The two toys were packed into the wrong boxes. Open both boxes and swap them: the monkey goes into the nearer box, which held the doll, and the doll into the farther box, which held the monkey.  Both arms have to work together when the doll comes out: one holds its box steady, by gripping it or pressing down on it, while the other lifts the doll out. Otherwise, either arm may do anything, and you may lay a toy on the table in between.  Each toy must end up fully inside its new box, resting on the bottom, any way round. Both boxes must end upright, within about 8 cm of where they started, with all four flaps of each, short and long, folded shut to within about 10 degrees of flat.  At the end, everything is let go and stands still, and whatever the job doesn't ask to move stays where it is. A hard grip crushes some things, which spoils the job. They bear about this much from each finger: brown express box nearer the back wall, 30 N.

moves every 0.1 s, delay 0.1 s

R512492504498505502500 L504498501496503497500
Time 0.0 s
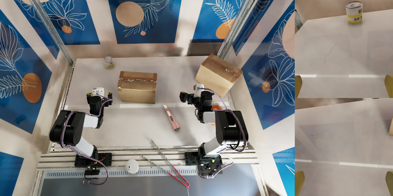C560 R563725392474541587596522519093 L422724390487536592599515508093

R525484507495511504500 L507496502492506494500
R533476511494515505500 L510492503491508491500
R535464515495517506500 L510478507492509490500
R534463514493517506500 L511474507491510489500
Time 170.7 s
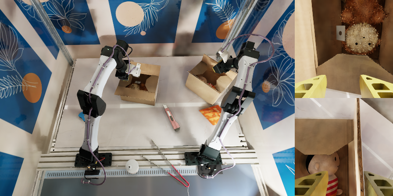C560 R600697420454576546571500570037 L469698404520596520481524405036

R500503497
hold
hold
hold
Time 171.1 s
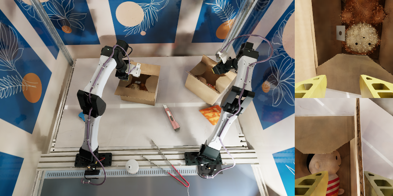C560 R599699419453577544571503570037 L469698404520596520481524405036

hold
hold
R498489496502498499506 L501496487503500499521
R494478491504497498506 L502490473506500497521
R493476491505496498500 L502486470507500497511
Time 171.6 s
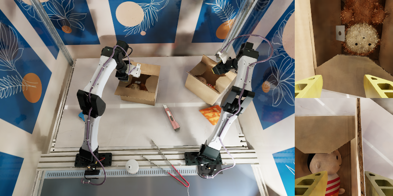C560 R599699419453577543571504570040 L469701403519596518481522404051

R491481491505497497500 L504467470515501494517
R488484490505498497500 L503461473519501493517
R486487489505498497500 L499469467517501494509
R488493489506498495500 L500476465518502491509
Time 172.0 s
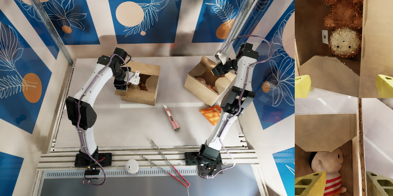C560 R597699416452577541570506571042 L468696390523594525480529406073

R492499489506499494500 L501484464519503489509
R496501490505500493500 L502488470516503489505
R499510489502500493494 L503496480518505488500
R501518488500500492493 L502506487519506486500
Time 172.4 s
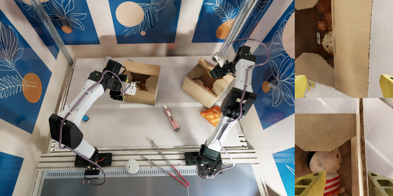C560 R594699413453577543569502572042 L466694378529589536481542411082

R502524486498499492500 L501523489516507487500
R502530484494499492500 L504526495516507487500
R502530484492500494500 L507512505515506489500
R501530482490501495500 L510498520513507489500
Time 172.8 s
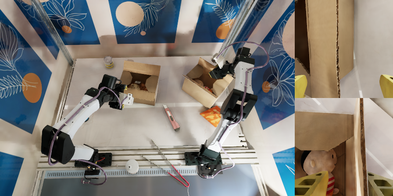C560 R594699413456576548568493573037 L465706371538583541483550415082

R500530480490501496500 L513485533512508489500
R498516476488502496511 L511484531507508490500
R496502472486502495511 L511487524502509492500
R495488469485503494507 L510485515499509493500
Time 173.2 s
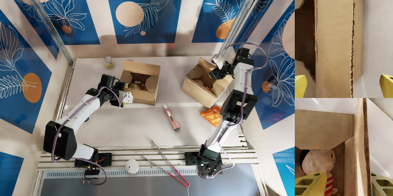C560 R594700412458577548568492573044 L466706378545578544485555418082

R497483472487504494500 L507487508499508494500
R494469478497504487517 L506484505493509494500
R492461482504504480517 L505482504487510493500
R487453479510504475521 L505480508482510492492
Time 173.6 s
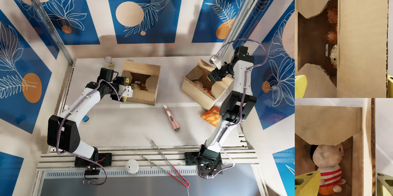C560 R591697406462584539569497572059 L468701384552576540484554418082

R485448475514504474513 L505485506478510492492
R493460479512505479507 L504494496480509494494
R494476482512506481506 L504501491480508494484
R492491482510506483506 L504503489480508493492
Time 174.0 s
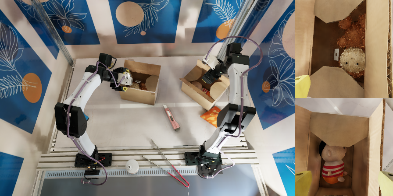C560 R582684398476586545566481573077 L470696392558577527484543411070

R485497477510506483500 L504500495480507492493
R489488486513505485500 L503500496484506493500
R501481497514506488500 L504506501481506491492
R510481506514507491500 L506511508477507490485
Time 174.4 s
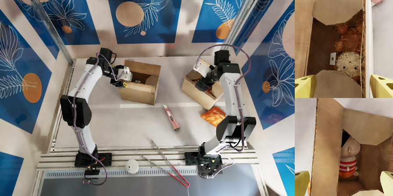C560 R573687388485589544563474574081 L471696395563577514483531407059

R513486509511507493500 L507522513475507487483
R512488507510505494500 L505532508473506486485
R510486507510504495500 L502532494475505487493
R509486507510504495500 L501524489479504489500
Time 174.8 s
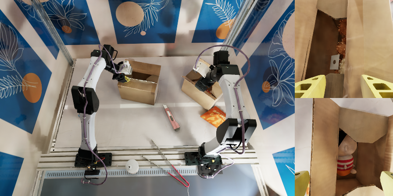C560 R574687389488588546564471571081 L472703405570571498482516403037

R509486506510504495500 L501519487485504493500
R508486506509503496500 L501518488488504497500
R505488506508502497500 L499507490487497496507
R503493506505501498500 L496496493484490495507
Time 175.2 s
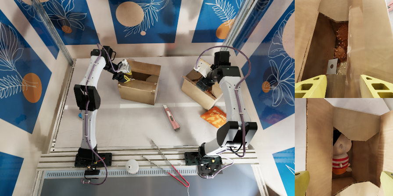C560 R576684389492585551565465568081 L472704405576565492482510402038

R501499504 L495489494481484493512
L493480496480481491508
R499502500 L491471500482480490513
R499502499 L491462505485479488510
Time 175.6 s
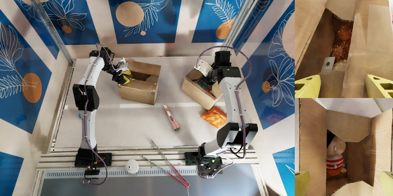C560 R577683390494584555565462566081 L471705405579561493496494400052

R499502499 L492456515487479485515
L492454522489479483511
L491456527489480482516
L491456529490481482511
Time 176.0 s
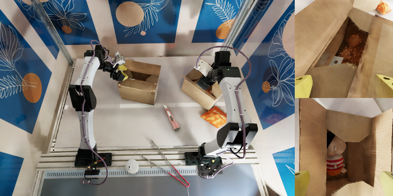C560 R577683390494584555565462566081 L467699411584554503517479404072

L495462520494487485505
L497471519494489486508
L499476518494490488508
L498478519494491488500
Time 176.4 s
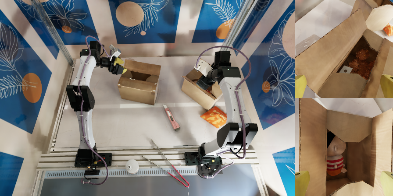C560 R576683390494584555565462566081 L464693419588546514530469410085

L497481516495492490500
L497483515497493491505
L499486514498494492505
L500488512499495493500
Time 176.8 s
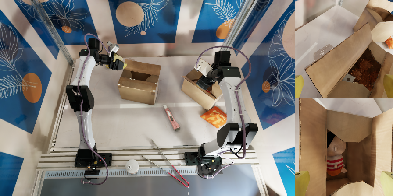C560 R576683390494584555565462566081 L464690424589542520537462415091

L500491509499495493500
L500493508498496494500
L500491507499496494500
L500484506502497495500
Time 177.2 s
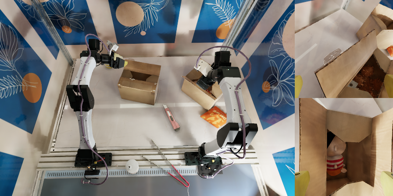C560 R576683390494584555565462566081 L464691428589539524541456420092

L500486503503498496500
L500487499503499498500
L500487497503500498500
L500485496504501499500
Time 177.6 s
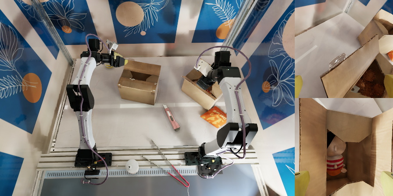C560 R576683390494584555565462566081 L464691430589537526542454422092

L500486496504501499500
L500486496504501499500
L499487496503501499500
L500489497503501499500
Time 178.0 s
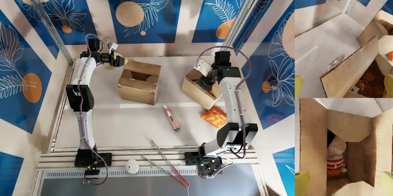C560 R576683390494584554565462566081 L464690430589537527542455421092

L500493498
L500498499
hold
L499502500
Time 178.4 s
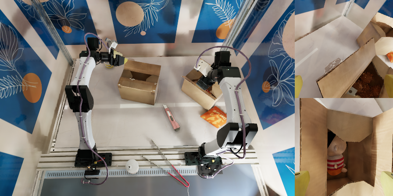C560 R576683390494584554565462566081 L464687429589536527542457420092

L499503500
L499503500
L499503500
hold
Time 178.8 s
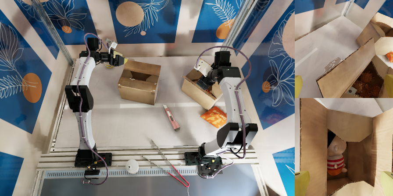C560 R576683390494584554565462566081 L464687429590535527541456420092

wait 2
R508507508499501498491 L509511506501502500500
R515513516498502496491 L518522512501505500500
R522519523497503494482 L525531517501506500500
R525521528498503492482 L534539510499506501500
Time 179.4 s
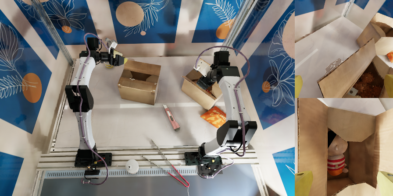C560 R577687391495586551565464567070 L465687430590535527541459418092

R529517532500504490482 L541545499496505501500
R528515533502504489482 L531535481496507501500
R526516532503504489482 L516522469498509501500
R523511528504503491482 L504500469502509500500
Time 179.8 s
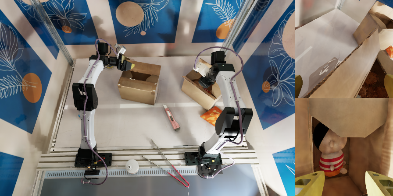C560 R583698397503591542565466568042 L475700427592536518534455418092

R519516526503503492482 L494482472511512501492
R517524523502503492482 L488479473514515502492
R513520519502502493485 L489487478510512502491
R512526518501502494488 L489493478511514504483
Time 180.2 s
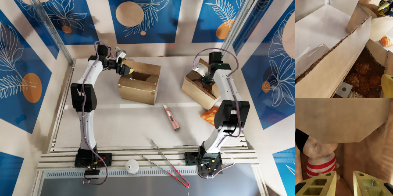C560 R586706402510591541565463566016 L473697421592536512526465410084

R511529519501503494493 L491504474510515507486
R518522525503502494494 L492509472512517509483
R524514527504501495500 L491523472510518511487
R525504527504500497500 L494540470507518513483
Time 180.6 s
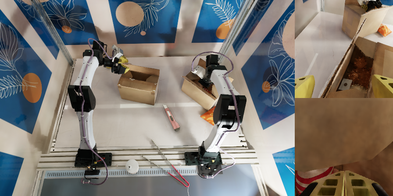C560 R589715405514592538565463566000 L470689416592539508514488402060

R525498527504499499500 L497550469505519515489
R525493530504499499500 L503559468500518519484
R524493530503498500500 L508565469496516522489
R524494530502497500500 L511564475491513521494
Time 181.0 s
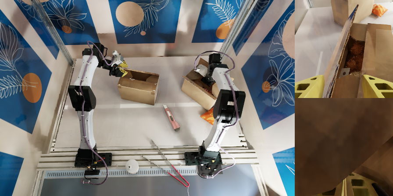C560 R595718411516591538566462565000 L469694410587549502499505400039

R525495529502497500500 L512559480489509519500
R525496527501497501500 L506543486489505514500
R524497527501497501500 L501532490489502510500
R521497524501497501500 L493513492491498507506
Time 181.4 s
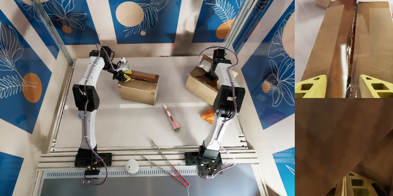C560 R602718420517591538566460564000 L473703406580560495489506401036

R518498521501497501500 L488497493492495506506
R516498518501497502500 L485483494494493505500
R512498513501497502500 L486482493495493505500
R514499515501497502500 L483469497499491505518
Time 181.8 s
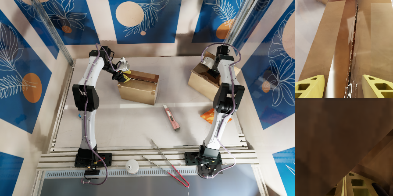C560 R607718426517591539565460564000 L471703407578562496491505401041

R517499518500497502500 L482460500503489506518
R517498519501497501500 L484465501502489506509
R503486500501498503500 L483465499501488506519
R487473480499498505500 L482466499500486506519
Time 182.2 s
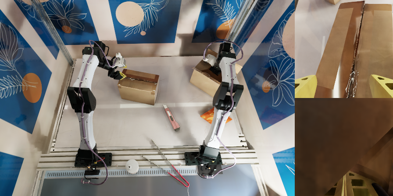C560 R611718430517590539565460564000 L466693408576564506499511401063

R484458475500497506500 L487477498498489505510
R489442475503498507500 L491485498498492504500
R492433479506498507500 L495493498497494503500
R495442485506498507500 L497499498496496503500
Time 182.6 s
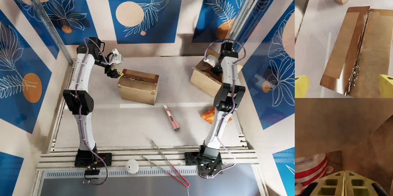C560 R609712424514593535566465566000 L463686408574566513506514401077

R503450480505497510500 L497499498496496503500
R513458471504495513500 L497499498497497503500
R517463468504494514500 L498499498497497502500
R518477471503494515500 L499500497497498501500
